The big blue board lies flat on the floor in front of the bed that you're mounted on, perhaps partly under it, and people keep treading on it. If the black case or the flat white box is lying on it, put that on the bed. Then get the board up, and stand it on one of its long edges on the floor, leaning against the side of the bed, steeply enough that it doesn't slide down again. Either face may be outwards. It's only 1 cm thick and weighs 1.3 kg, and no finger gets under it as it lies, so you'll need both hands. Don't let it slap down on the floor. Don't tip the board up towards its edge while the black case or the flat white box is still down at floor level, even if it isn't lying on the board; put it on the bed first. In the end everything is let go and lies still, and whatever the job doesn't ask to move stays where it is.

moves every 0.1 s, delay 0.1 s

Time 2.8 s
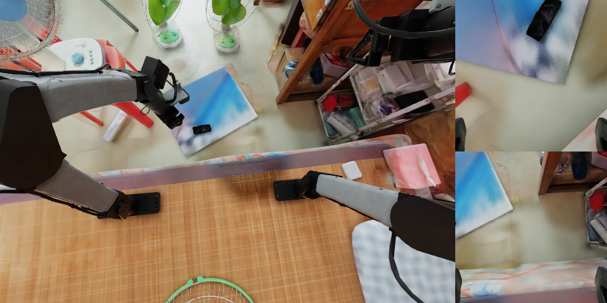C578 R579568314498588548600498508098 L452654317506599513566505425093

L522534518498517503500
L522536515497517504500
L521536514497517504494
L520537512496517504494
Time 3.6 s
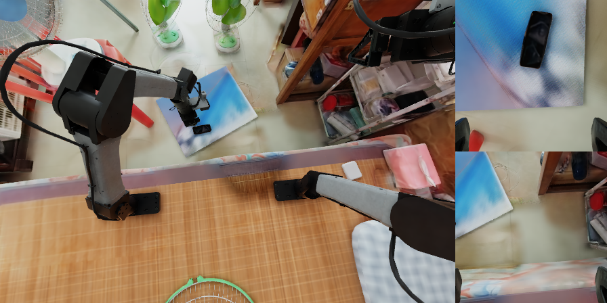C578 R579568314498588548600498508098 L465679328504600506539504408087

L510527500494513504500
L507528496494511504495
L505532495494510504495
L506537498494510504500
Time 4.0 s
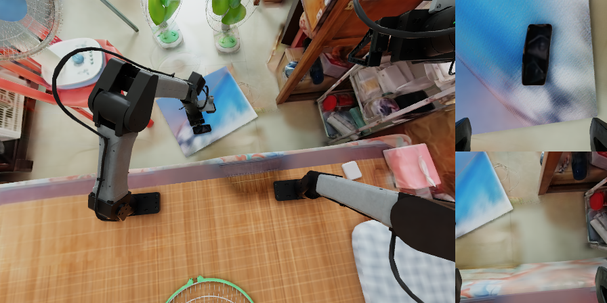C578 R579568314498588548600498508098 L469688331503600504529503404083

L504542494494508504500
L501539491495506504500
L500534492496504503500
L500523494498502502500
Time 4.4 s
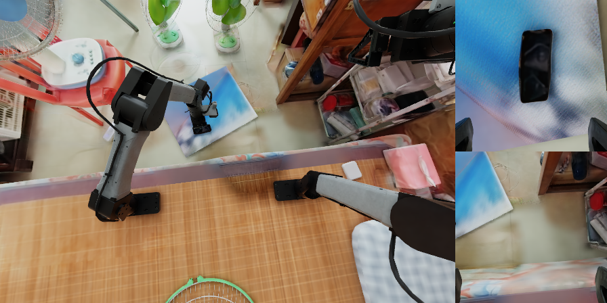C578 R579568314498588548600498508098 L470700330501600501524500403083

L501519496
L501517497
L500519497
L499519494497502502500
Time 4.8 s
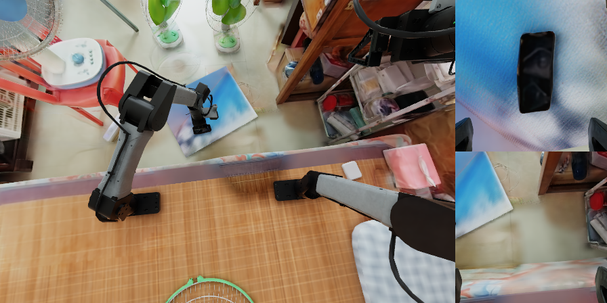C578 R579568314498588548600498508098 L471705331501600502524502403083

L499517493497502502500
L499514494497502502500
L499513494498502502500
L499513494498502502500
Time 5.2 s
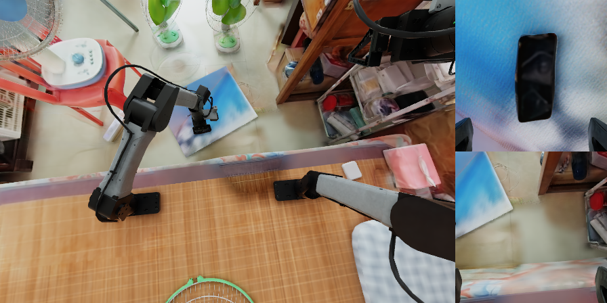C578 R579568314498588548600498508098 L471708331501600501524501403083

L499513493497501502500
L499511493497501502500
L499508493497501501500
L499506493497501501500
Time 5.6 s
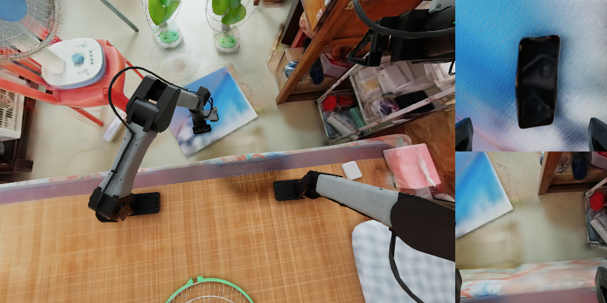C578 R579568314498588548600498508098 L471711331501600502524501403083

L499505493497501502500
L499505492497501502500
L499505492497501502500
L498505491497501502500
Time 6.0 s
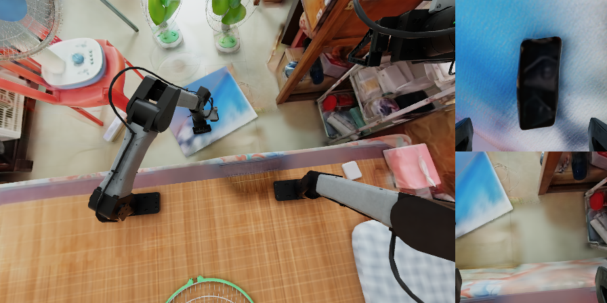C578 R579568314498588548600498508098 L471711331501600502523502403083

L498504492497501502500
L498502495
L499500498
hold
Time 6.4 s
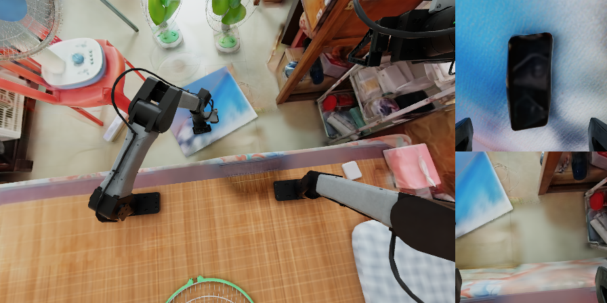C578 R579568314498588548600498508098 L470712329499600499523499403083

hold
hold
L501510501500499499500
L502521502
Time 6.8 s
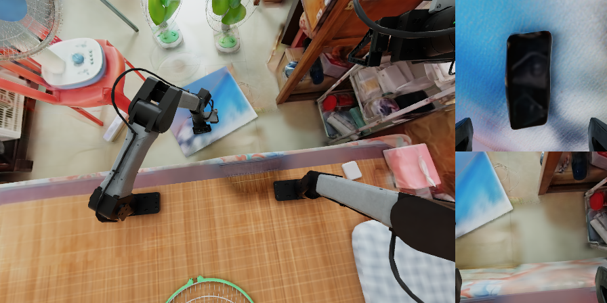C578 R579568314498588548600498508098 L470712329499600499523499403083

L502529501500497499500
L501530499500497500500
L501521500500497499500
L503515504502497499500
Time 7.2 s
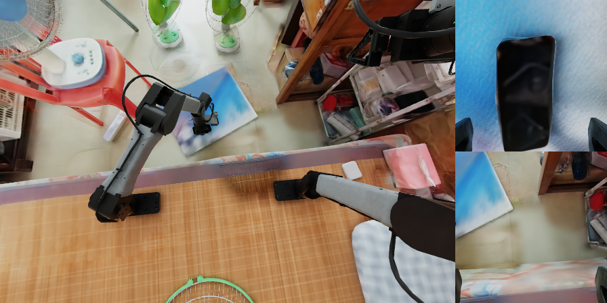C578 R579568314498588548600498508098 L470722328498600497523498403083

L504511506502497498500
L504510506502497498500
L503511503502498499500
L502510502
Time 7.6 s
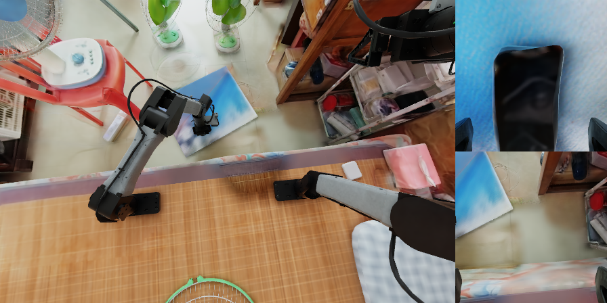C578 R579568314498588548600498508098 L470725329498600498523499403083

L502510502
L502509503501498499500
L502509503501497499500
L501507503501497499500
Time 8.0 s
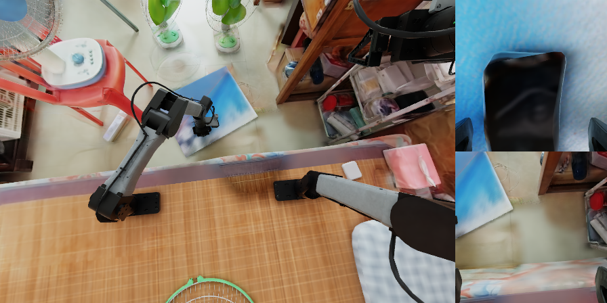C578 R579568314498588548600498508098 L471728329499600498523499403083

L501504501501497499460
L500502501501498499460
L501501501501498499476
L501501501501498499492
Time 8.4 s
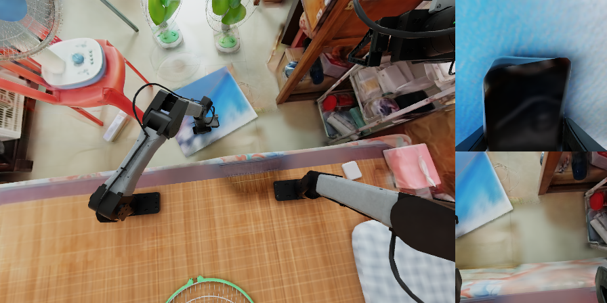C578 R579568314498588548600498508098 L471729329499600498524499403047

L501501501501498499493
L500501501501498499493
hold
hold
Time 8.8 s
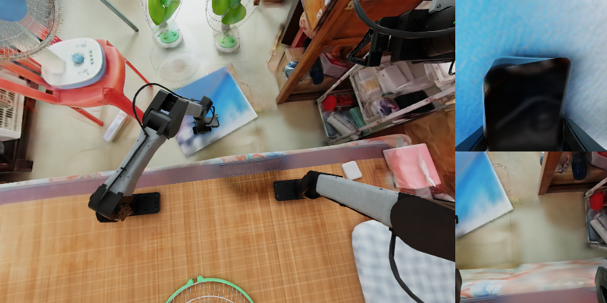C578 R579568314498588548600498508098 L471729329499600499525499403047

hold
hold
L500485500
L500469499
L501454500
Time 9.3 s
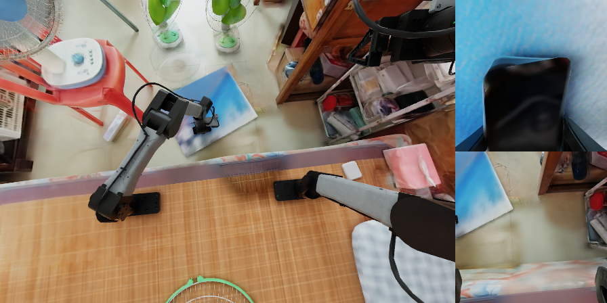C578 R579568314498588548600498508098 L469729327498600497525498403047

L506439509
L512425515505497497490
L514418511505494497490
L513417499503491498490
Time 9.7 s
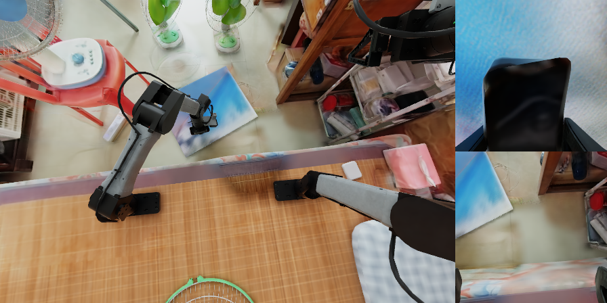C578 R579568314498588548600498508098 L469712326498600498528499404047

L511420490501490499490
L509421483500488499490
L507422481500487500490
L506421480500486500490
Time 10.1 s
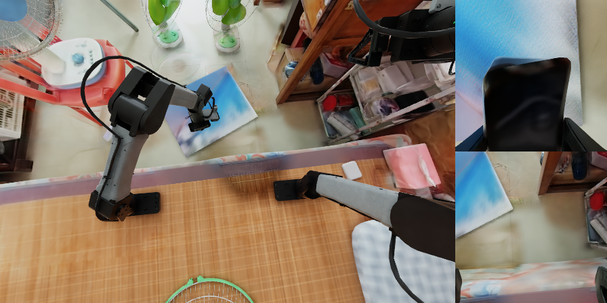C578 R579568314498588548600498508098 L472690321499600499538500407047

L506421480500486499490
L505421479499486500490
L504421477498486500490
L503422474498486500490
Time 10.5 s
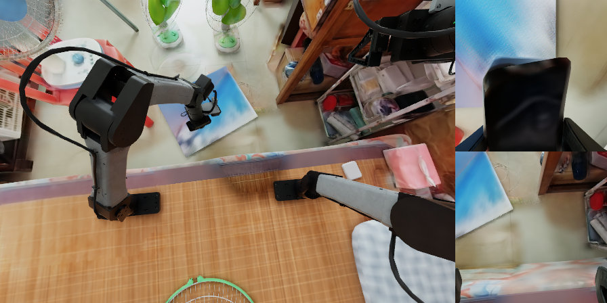C578 R579568314498588548600498508098 L475668317500600501549501413047

L501423470497486501490
L500425466497486501490
L500426464497486501490
L501432455497485501490
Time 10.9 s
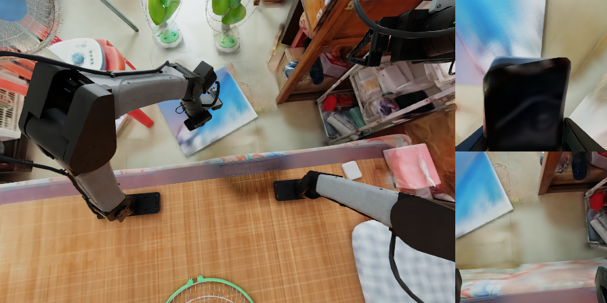C578 R579568314498588548600498508098 L477647309500600502560501420047

L502437448497484501490
L502453445497485501490
L499469444497486501490
L497480446497487502490
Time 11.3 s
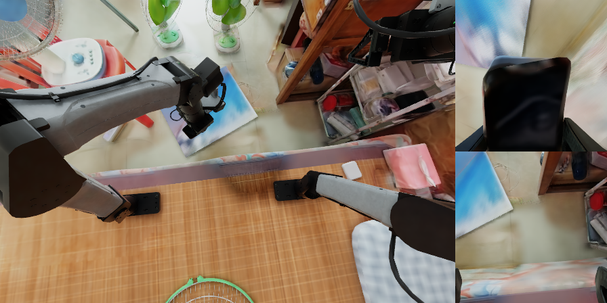C578 R579568314498588548600498508098 L481632294500600501569501428047

L496486463498490501490
L499487467499490500490
L501490465500490499490
L501492457501490499490
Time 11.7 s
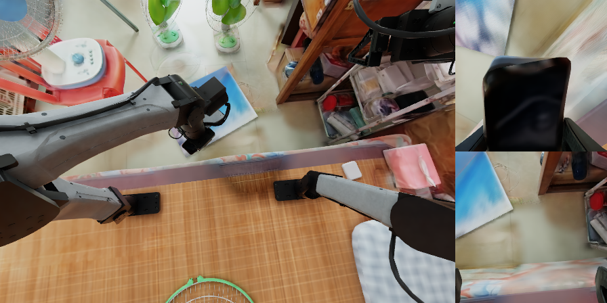C578 R579568314498588548600498508098 L481632284498600499574500433047

L503490467501493498490
L504490470502492497490
L504492469502491497490
L503494460502490498490
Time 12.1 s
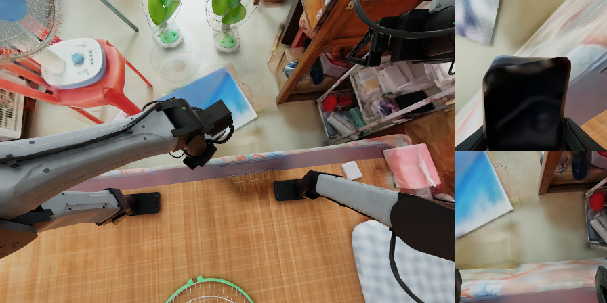C578 R579568314498588548600498508098 L482632270498600498579500438047

L503492470502493498490
L504492472502491498490
L504493470502490498490
L503494461501490498490
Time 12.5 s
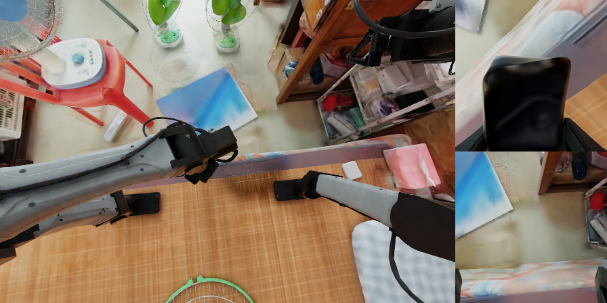C578 R579568314498588548600498508098 L484633259498600498582501443047

L502493471501492498490
L502494473501490498490
L503495470501490498490
L503497462501490499490
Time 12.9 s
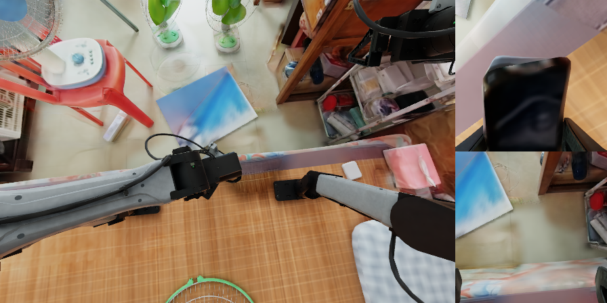C578 R579568314498588548600498508098 L486633247498600498585501448047

L502495471501492498490
L501501481501492498490
L500507488501493498490
L499510489501495498490
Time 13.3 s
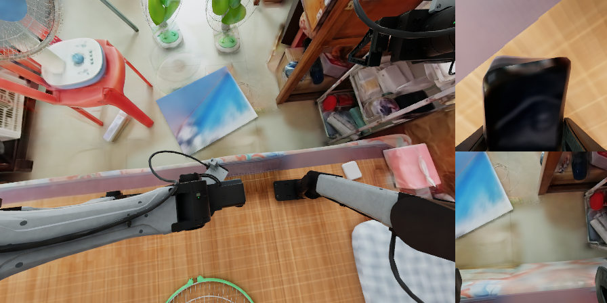C578 R579568314498588548600498508098 L486635239498600498588501453047

L500506492501498498490
L501506496
L501506498
L499508498
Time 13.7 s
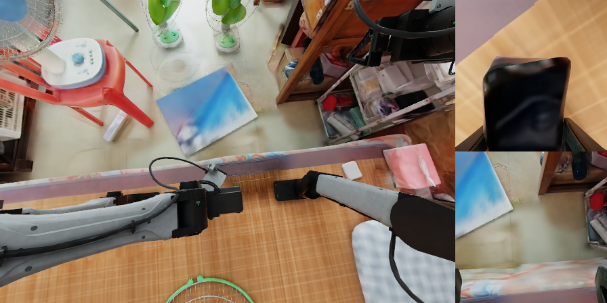C578 R579568314498588548600498508098 L487638236500600499589500454047

L499508498
L499505499
L499505499
L498506500
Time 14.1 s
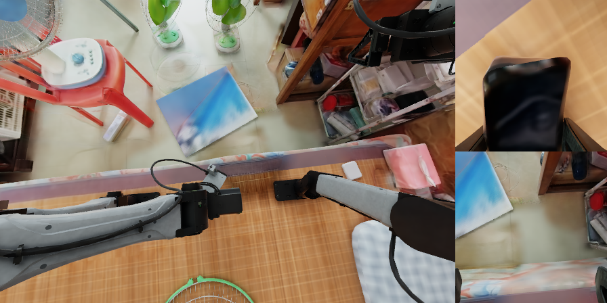C578 R579568314498588548600498508098 L487641236500600499589499454047

L497506500
L497503500
hold
L498499500
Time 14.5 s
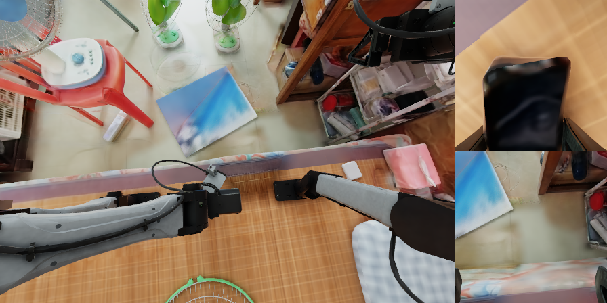C578 R579568314498588548600498508098 L487643235500600499589499455047

L497499500
L497499500
L497499501
L497498501
L497498501
L497498501
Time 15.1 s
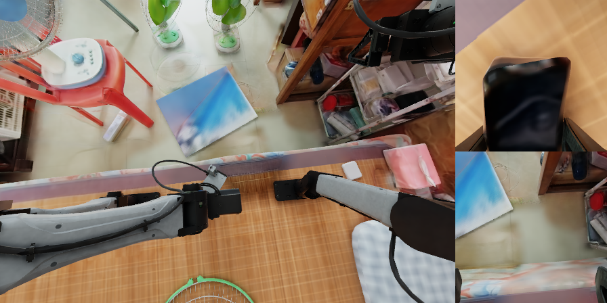C578 R579568314498588548600498508098 L487643235500600499589499454047

L498498501
L499498501
hold
L501499501
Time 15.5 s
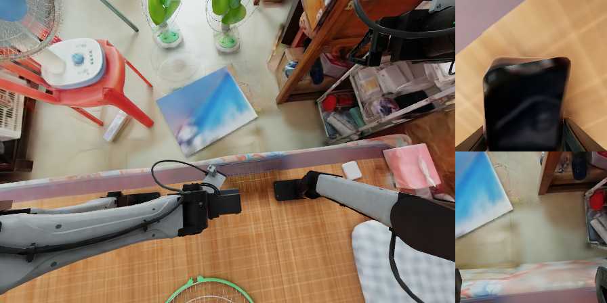C578 R579568314498588548600498508098 L486643235499600499589500454047

L501499501
L501499501
L501499501501500499530
L501499501500500499530
L501499500500500499520
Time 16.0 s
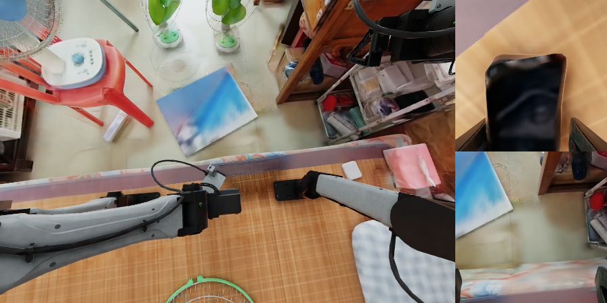C578 R579568314498588548600498508098 L486643235499600499589500454075

hold
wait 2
R494512505500499501500 L500486503
R488523511 L500471506
R483531515501498502500 L500458508
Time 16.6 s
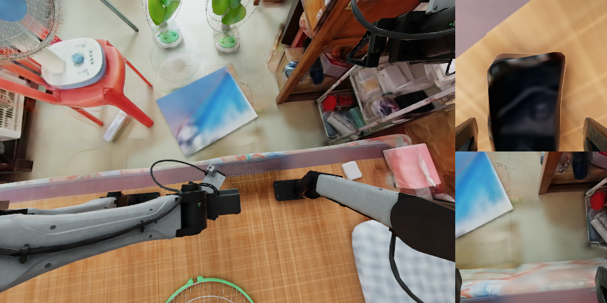C578 R578573314497589545600499509098 L486641235499600499589500454076

R482530520503498502500 L500455516500498500500
R483527523506499502500 L493459523500496501500
R484523523507500502500 L486467525500495503500
R483522524507500502500 L482478530500492502500
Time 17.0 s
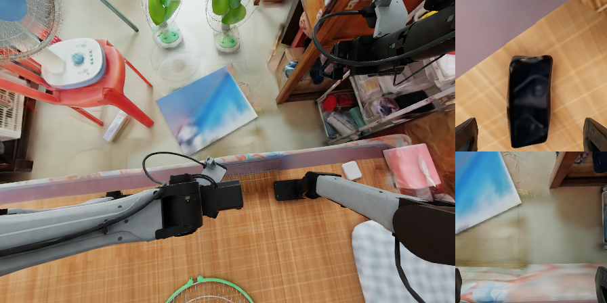C578 R571586318493590542599501513098 L486628242503600500591498458076

R483522525507500502500 L482486535501490501500
R483523525507500503500 L482492540501488500500
R483526525506500503500 L483496541502487499500
R483529525505500503500 L483498541502488498500
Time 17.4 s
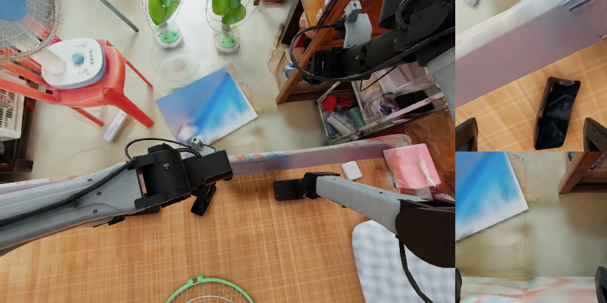C578 R566595323490589545599503515098 L481624254503600501596498472076

R482530526505499503500 L483500541502488498500
R482531526505499503500 L484501542502488498500
R481530527505499503500 L486501543502488497500
R480529527505499503500 L487502543502489497500
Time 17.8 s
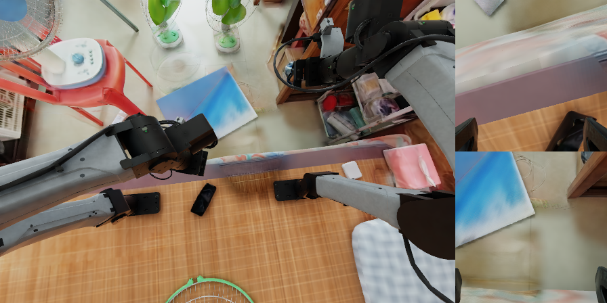C578 R560607328487588545598505517098 L474624267504600503599496488076

R481529527505499503500 L488502544502488497500
R481530526505499503500 L489503545502488497500
R482531525504499504500 L491501546503488496500
R481532525504499504500 L492503547504488495500
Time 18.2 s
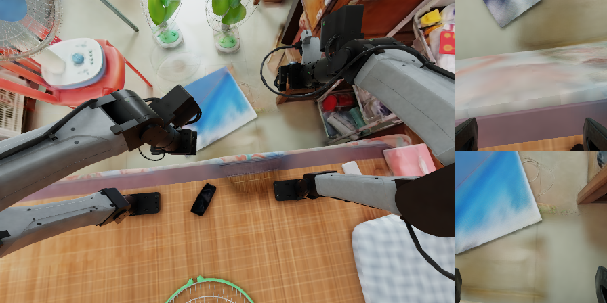C578 R555618334485588545598507519098 L467625279504600505600495503076

R481532525504499504500 L492506547504487494500
R481531524504498504500 L492509547503487494500
R482532525504498505500 L492515544503488494500
R482533525505498505500 L493520543504489494500
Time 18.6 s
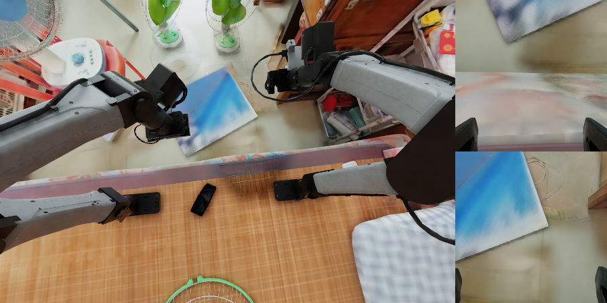C578 R551629339483588545598509520098 L462628290505600508598494517076

R482533524504498505500 L493523539504491494500
R482533523504497504500 L492530534503492495506
R483533524504497504500 L490537528502492495506
R484533524504498504500 L490541524501493495500
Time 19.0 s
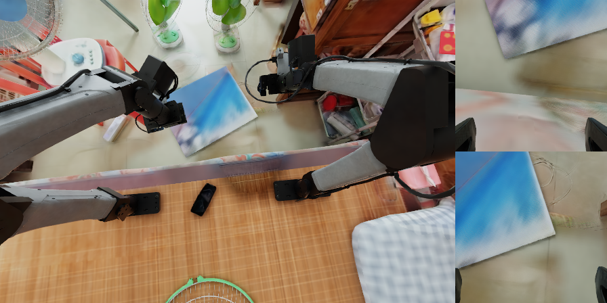C578 R547642345480587545597511522098 L457636301506599512595490529081

R484533524504498504500 L490543524502493495500
R484531525505497505500 L491542524503493495500
R484529527505497505500 L492542525504493495500
R485528530506497505500 L491542525504493495506
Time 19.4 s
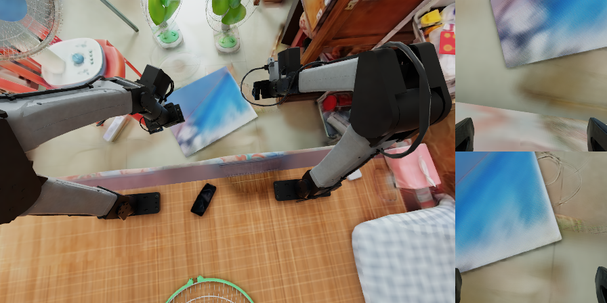C578 R544656349477587544596513524098 L451649305506599511592490537081

R486528530506497505500 L491542525504493495506
R487529529506497504500 L490542525504492495500
R487531527505497504500 L490542524504492495500
R488532527504497504500 L489543524504492495500
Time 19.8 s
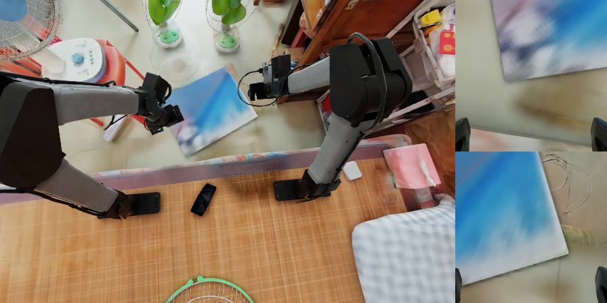C578 R541668356474586545596515525098 L447662311507599513589488544087

R488533526504497504500 L489542523503492495500
R489534524504497504500 L488543523503492495507
R489535523504496504500 L489542524504491495507
R490535522503496503500 L490540528505491495500
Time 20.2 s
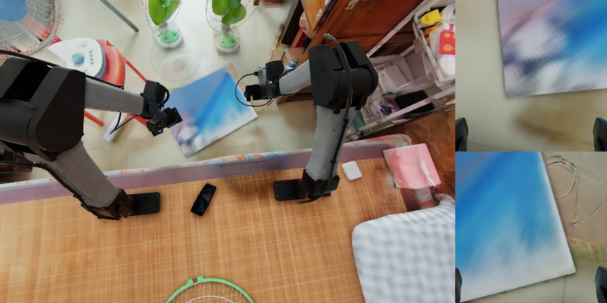C578 R539678361472584545595517527098 L442674313506599513586488550092

R491535523503496503500 L490539530506491494500
R492536522503496503500 L490540530506491494500
R492537520503496503500 L489541528505490495500
R494539516502497503500 L491543525505492495500
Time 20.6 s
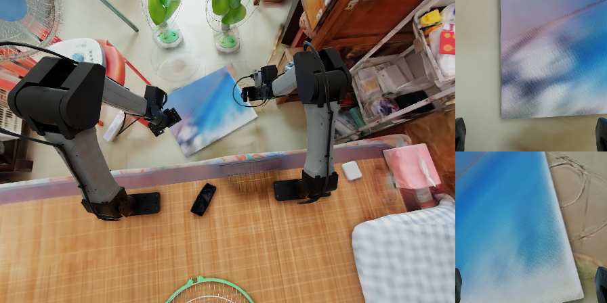C578 R536690368469583546594519529098 L437687319507599515581486556093

R496539514502497502500 L493543524504494496500
R497533512502498502500 L495538521504495496500
R499533512 L496538519503496496500
R501532512 L497536517503497496500
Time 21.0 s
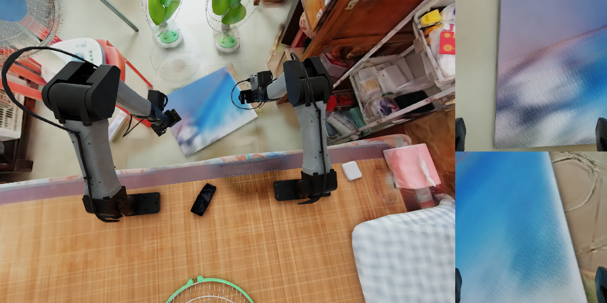C578 R535702371467583546593520530098 L434699324507598518578484560093

R501531511 L497536515502498497500
R502523505 L498526509501498497500
R502520503 L499523507501499497500
R501517504 L499521507501499497500
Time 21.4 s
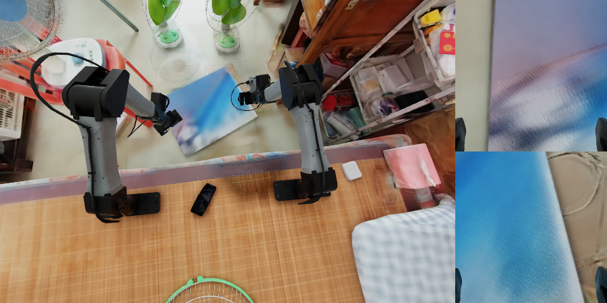C578 R535710374467582546593521530098 L433708328507598519577483561093

R501518506 L499523507501499497500
R502518502 L498522503500499497500
R502518499 L499520501
R502517499 L499518502
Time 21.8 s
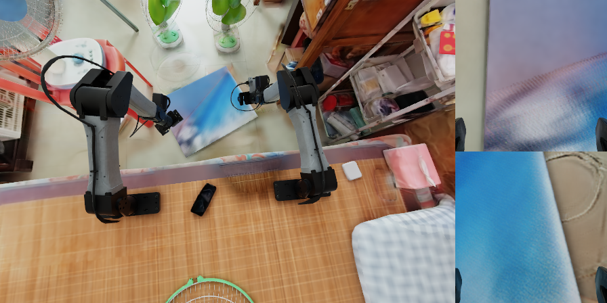C578 R535714376466581548593521531098 L433712329507598519577482561093

R502516499 L499518503
R502516499 L499518503
R503516498 L499518501
R502514497 L499515500
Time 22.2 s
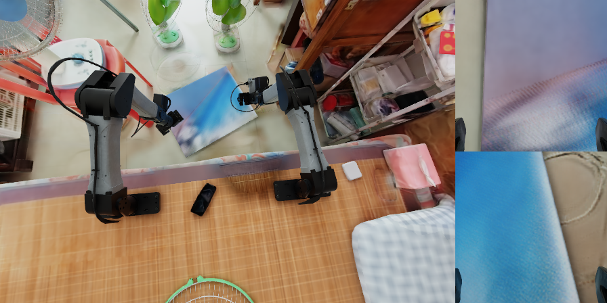C578 R535716378466581549593520531098 L433715331507598519577482561093

R502512495498498500500 L499512499
R502510494497498500500 L499510499
R502509495 L499510500
R502509495 L500510500
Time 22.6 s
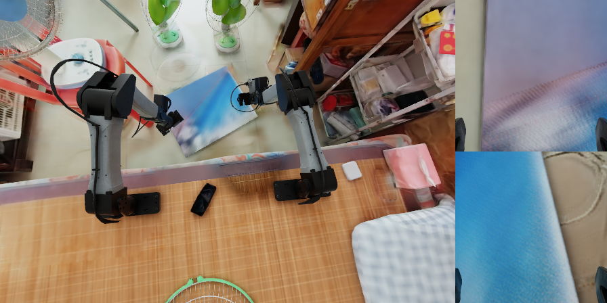C578 R535716378466581548593520531098 L433716331507598519577482562093

R502509495 L500510499
R502509494 L500508498
R501507495 L500505498
R500503498
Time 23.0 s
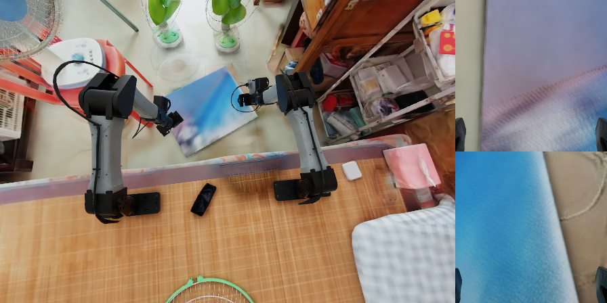C578 R536719376466582546592521532098 L433718330509598519576481562093

L501500502
R500498502
R500498502
hold
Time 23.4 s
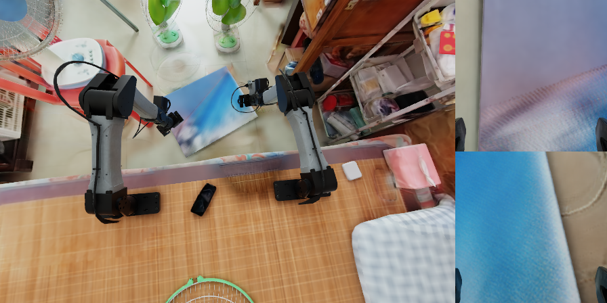C578 R535719376465582545592521532098 L433718331510598520576480562093

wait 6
R501508501 L498509498500500500505
R501516501 L496517497500500500505
R501516501 L496516497
R501520497 L496515498
R501519496 L497512502
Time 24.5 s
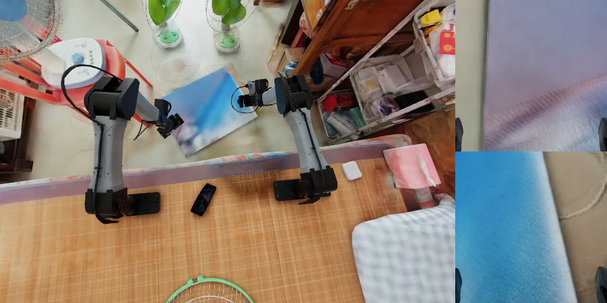C578 R536722377465582546592521532098 L432723328510598518576481562097

R500516499 L498510506
R501515498 L498510504
R501513498 L498509502
R501513498 L498509503
